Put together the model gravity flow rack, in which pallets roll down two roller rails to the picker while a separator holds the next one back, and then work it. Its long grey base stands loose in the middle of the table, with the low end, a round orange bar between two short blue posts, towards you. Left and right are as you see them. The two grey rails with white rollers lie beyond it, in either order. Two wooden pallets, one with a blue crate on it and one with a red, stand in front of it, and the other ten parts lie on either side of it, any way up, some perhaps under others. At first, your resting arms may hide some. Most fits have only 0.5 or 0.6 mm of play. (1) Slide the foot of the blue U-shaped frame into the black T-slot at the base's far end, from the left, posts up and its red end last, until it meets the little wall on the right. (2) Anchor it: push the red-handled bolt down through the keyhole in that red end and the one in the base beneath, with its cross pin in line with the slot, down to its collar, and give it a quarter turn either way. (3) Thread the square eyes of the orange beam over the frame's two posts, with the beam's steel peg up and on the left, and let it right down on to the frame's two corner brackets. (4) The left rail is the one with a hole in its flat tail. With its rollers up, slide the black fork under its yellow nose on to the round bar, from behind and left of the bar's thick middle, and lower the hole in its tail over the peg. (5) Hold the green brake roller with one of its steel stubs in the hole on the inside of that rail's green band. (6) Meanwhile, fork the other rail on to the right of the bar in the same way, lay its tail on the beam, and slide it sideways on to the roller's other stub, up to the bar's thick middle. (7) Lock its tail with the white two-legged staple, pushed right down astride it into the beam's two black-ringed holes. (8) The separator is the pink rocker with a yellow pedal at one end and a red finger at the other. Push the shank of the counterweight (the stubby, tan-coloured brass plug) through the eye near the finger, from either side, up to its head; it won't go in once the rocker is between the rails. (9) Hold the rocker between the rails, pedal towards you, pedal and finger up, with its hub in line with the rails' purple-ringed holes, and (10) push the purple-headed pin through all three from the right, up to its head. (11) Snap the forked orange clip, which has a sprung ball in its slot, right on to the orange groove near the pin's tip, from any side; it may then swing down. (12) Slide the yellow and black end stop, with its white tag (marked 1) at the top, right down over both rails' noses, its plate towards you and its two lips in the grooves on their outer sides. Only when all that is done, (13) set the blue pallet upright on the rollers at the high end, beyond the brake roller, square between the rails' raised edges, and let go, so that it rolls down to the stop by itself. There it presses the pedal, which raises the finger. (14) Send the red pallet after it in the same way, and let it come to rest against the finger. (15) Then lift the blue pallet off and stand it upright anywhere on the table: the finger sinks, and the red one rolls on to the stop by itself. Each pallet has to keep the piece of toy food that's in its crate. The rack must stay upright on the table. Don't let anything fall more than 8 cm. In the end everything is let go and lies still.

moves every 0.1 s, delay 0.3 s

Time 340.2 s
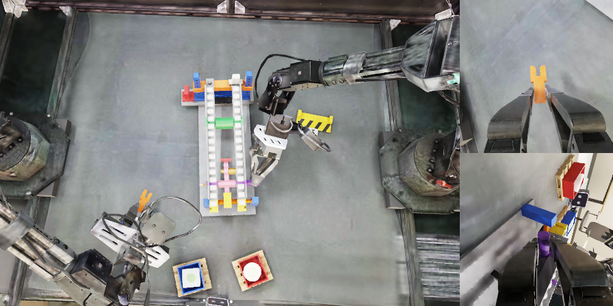C573 R511679285479558421502420440012 L451680273499565576572553455012

L507497501493514513490
L507497501492514513490
L507497501493515512490
L508497501493515512490
L508496500493516511490
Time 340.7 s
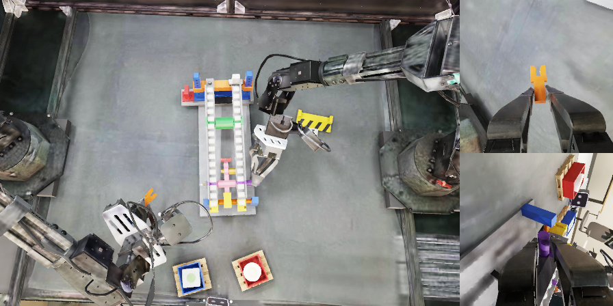C573 R511679285479558421502420440012 L453678274500571570548562437012

L508497501493516511490
L508497501493516511490
L508497501493516511490
L508497501493516510490
L508496500493517509490
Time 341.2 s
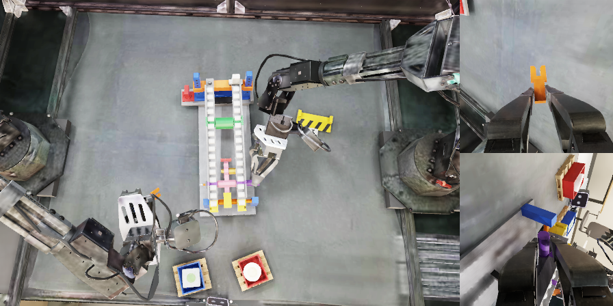C573 R511679285479558421502420440012 L456676275501578562512562422012

L508496500493517509490
L509497500494518509490
L509497500494518508490
L508497500494518507490
L509496500494518507490
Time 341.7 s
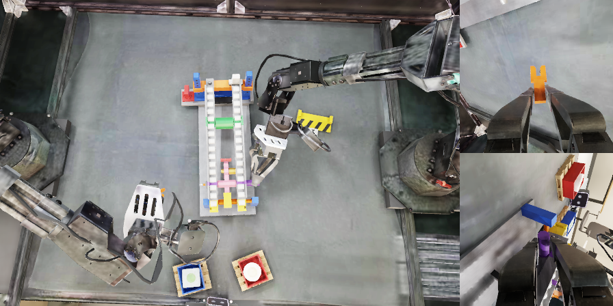C573 R511679285479558421502420440012 L459674276502584555477554419012

L509496500494518507490
L509497500494519507490
L509497500494519506490
L507498499496511503490
L504500499498504500490
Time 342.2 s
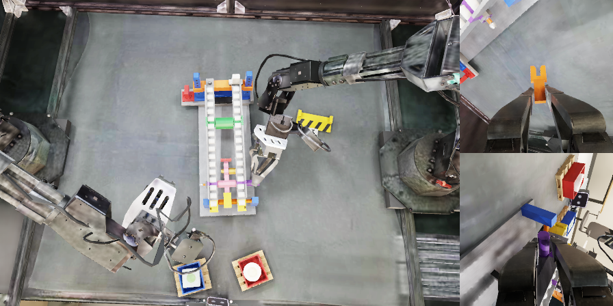C573 R511679285479558421502420440012 L461672277506588548446543428012

L503501497
L503501497
L503501497
L503501497
L503500498
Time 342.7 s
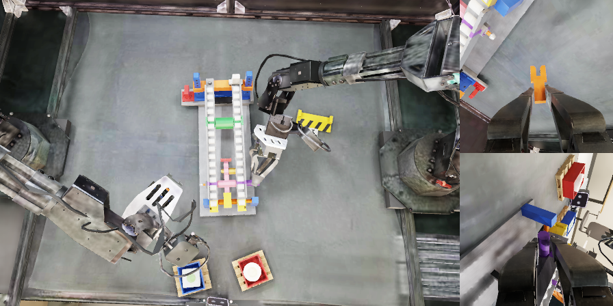C573 R511679285479558421502420440012 L463671278507589544434538435012

L502501498
hold
hold
hold
hold
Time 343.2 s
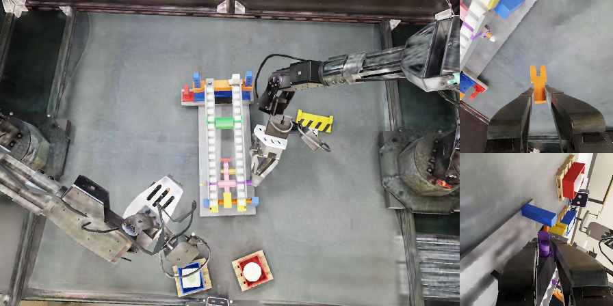C573 R511679285479558421502420440012 L463671278508590543434538435012

L503498500498507502490
L505497501497515505490
L507495503497519506490
L507493504497520505490
L506493503497521504490
L506493503497521504490
L504494504497521504490
L504495505498521504490
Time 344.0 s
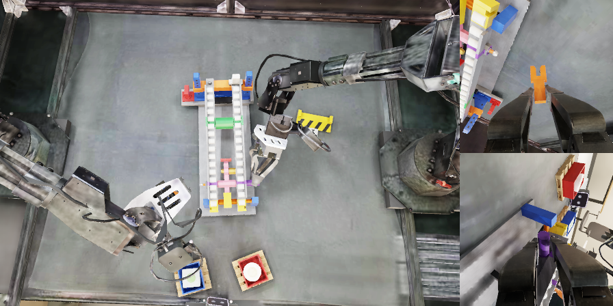C573 R511679285479558421502420440012 L465670278510592539419530450012

L503496505498521504490
L503496504499521504490
L503497504499521503490
L504496504499521503490
L504496504500521502490
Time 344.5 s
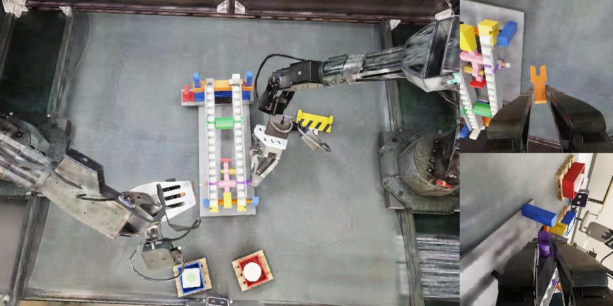C573 R511679285479558421502420440012 L469667278517594530404523483012

L503496505500521502490
L503497505501521501490
L503496504501521501490
L503497504501522501490
L503497504501522501490
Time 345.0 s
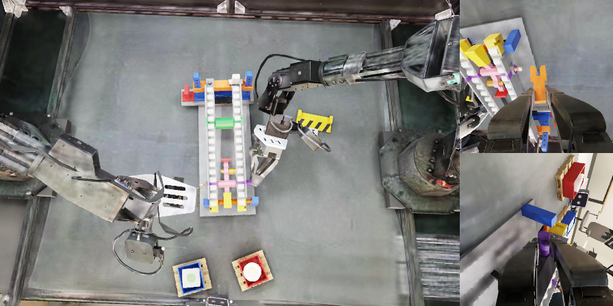C573 R511679285479558421502420440012 L472665279522595523403519514012

L503498504502521500490
L503498504503521500490
L503498503503521500490
L503498504503521499490
L504497504503521498490
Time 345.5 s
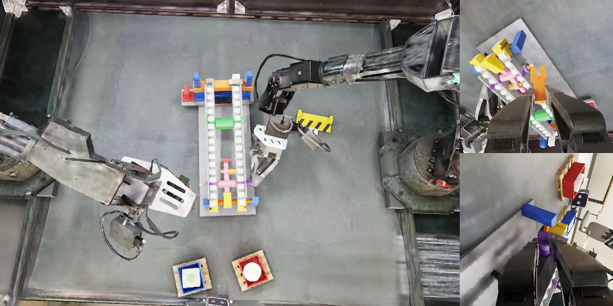C573 R511679285479558421502420440012 L475662281530594516416518551012

L503498503504521499490
L503500504505520499490
L503502504505520498490
L503505504505521498490
L503506504506520498490
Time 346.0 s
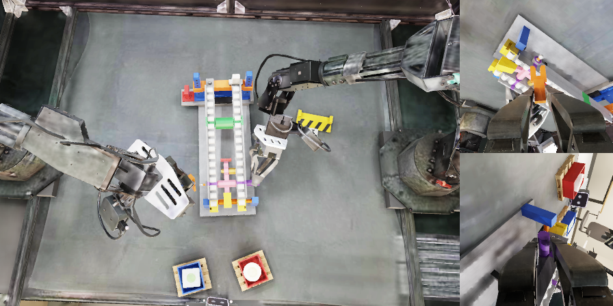C573 R511679285479558421502420440012 L478660282536593511436516576012

L503509504507520497490
L503511503507520497490
L501510503504513498490
L500510503504509499490
L499511503504510499490
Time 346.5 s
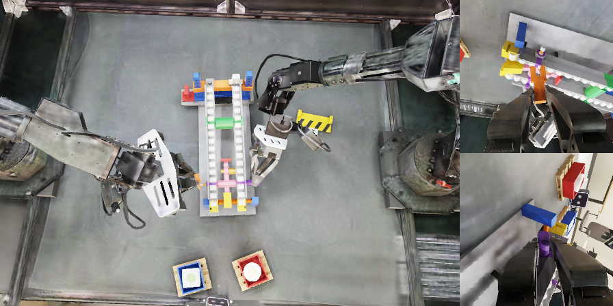C573 R511679285479558421502420440012 L481660283544589506469509595012

L500512503505513499490
L499510504504508500490
L499511503503507500490
L498513502504509500490
L498512503503507501490
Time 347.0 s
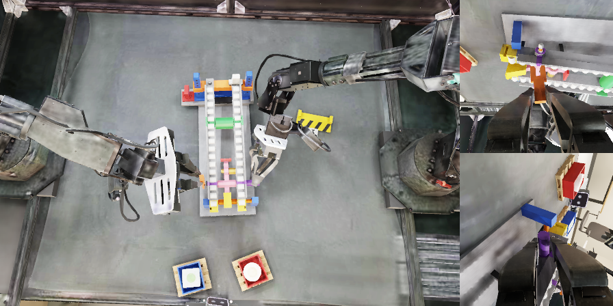C573 R511679285479558421502420440012 L483662283549587503487504599012

L497510502502503501490
L496510502
L496509501
L496509501
L495509501
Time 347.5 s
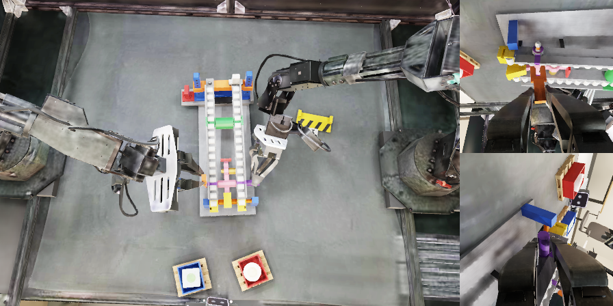C573 R511679285479558421502420440012 L484663284552585501496501600012

L496508501
L498504500
L499503500
hold
hold
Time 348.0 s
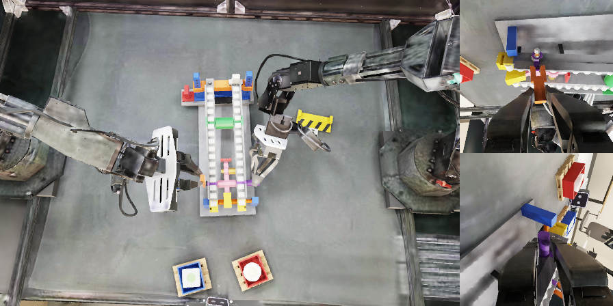C573 R511679285479558421502420440012 L483665284550586502496500600012

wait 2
L499502500
L498505500
L498507500
L498507501
L499504501
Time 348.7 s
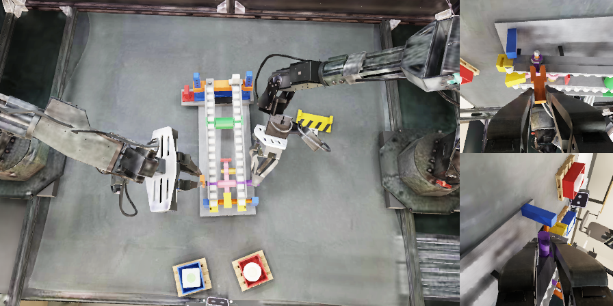C573 R511679285479558421502420440012 L483666284550586502496500600012

hold
hold
hold
L500502500500500501490
L500504499
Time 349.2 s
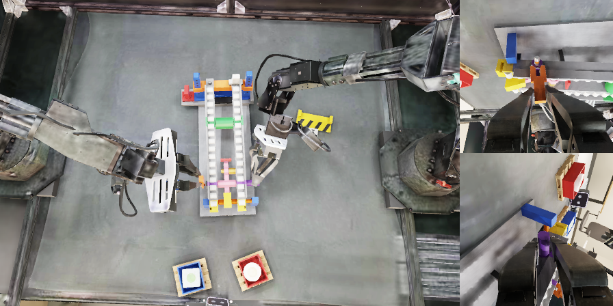C573 R511679285479558421502420440012 L482668284550586502496500600012

L501506500
L501505500
L500506500
L500507500
L500508501
L500509500
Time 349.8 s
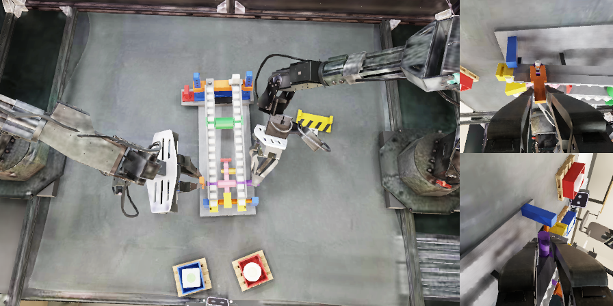C573 R511679285479558421502420440012 L482670284549587502496500600012

L499506500
L498504500
L498503500
L499502499
L499502500
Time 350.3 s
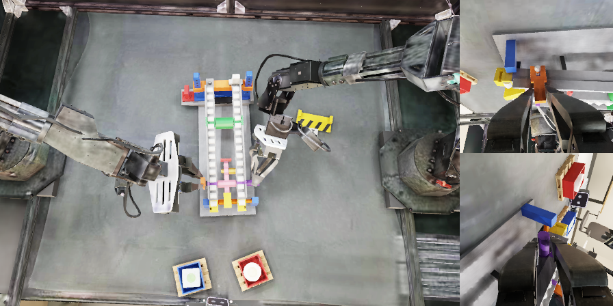C573 R511679285479558421502420440012 L483672284550587502496500600012

L499502500
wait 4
L499503500
L500505500
L501506500500500501490
L501506500
L501504501
L500504500
L500503500
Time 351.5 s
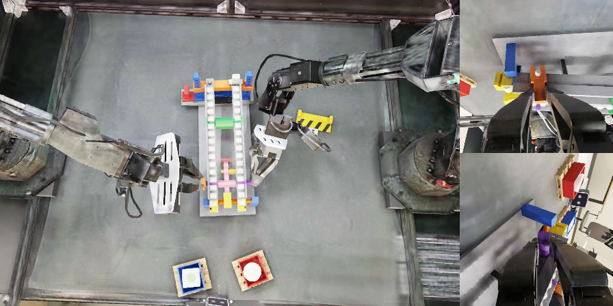C573 R511679285479558421502420440012 L483674284549587502496500600012

L501503500
L501503500
L500503500
L500503501
L500504501
L500503500
L500503500
L500503500
L500503500
L500503500
R500500500500500500522 L500501500500500501514
R500500500500500500522 L500499500500500500514
R501500500500500500517 L500499500500500500510
R504501499 L502497500
R504501499 L502497500
R504501499 L502497500
R504501499 L502496499
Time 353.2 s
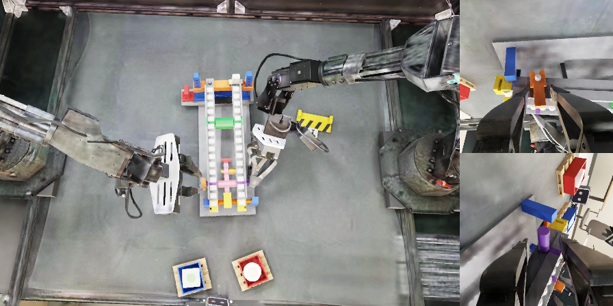C573 R510679285477558422502420440033 L482675284548588502495500600024

R504501499 L502496499
R504497505 L499491499
R505493510 L496486500
R504489516 L493480499
R504485521 L491478498
R502483523 L489478496
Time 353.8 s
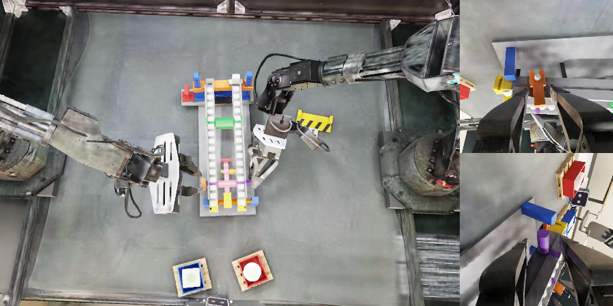C573 R511679285479558421502420440033 L482674284548588502495500600024

R500481523 L489478496
R499485516 L493485497
R497490509 L496492497
R496493506 L498497498
R496494504 L500497497
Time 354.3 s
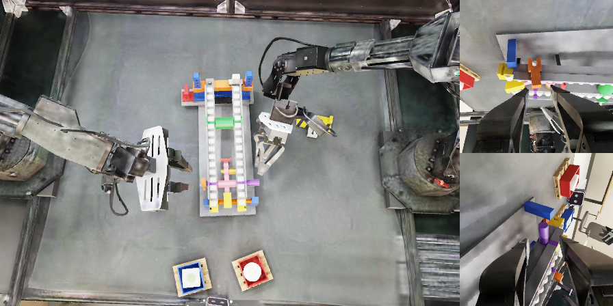C573 R514675292480558421501419441033 L478666285548587503495500600024

R496494504 L500497497
R496494504 L500497497
R497495504 L500498498
R498497503 L500498499
R499498502
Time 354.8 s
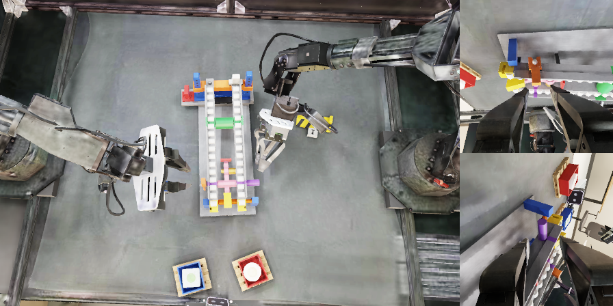C573 R514674293480558421501419441033 L477665284548587503495500600024

hold
hold
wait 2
R504493502504495500513
R507487503508491499513
R511482505512487499507
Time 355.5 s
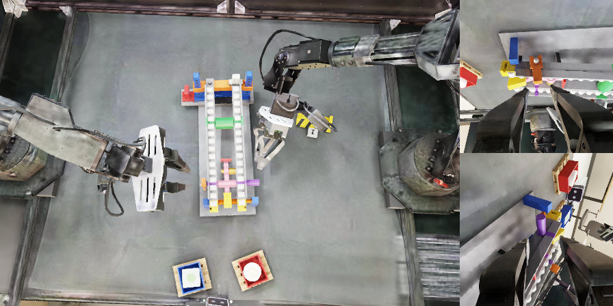C573 R513673294479558421502420440033 L477664284549587502495500600024

R513481505514484500500
R515490503515481500500
R515499504515481499500
R515507505516481499500
R514509505516481500500
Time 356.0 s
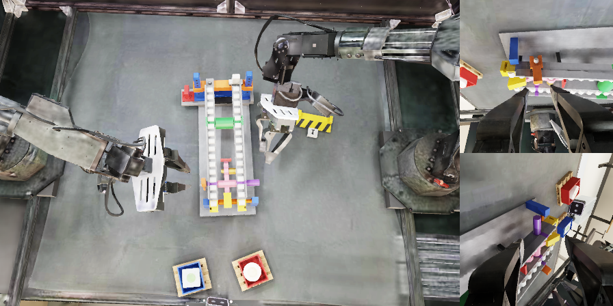C573 R517667297491569428511429430046 L477664284549587502496500600024

R514509505516480500500
R514509506516480500500
R514509506516480500500
R514510507516480500500
R514510507516480500500
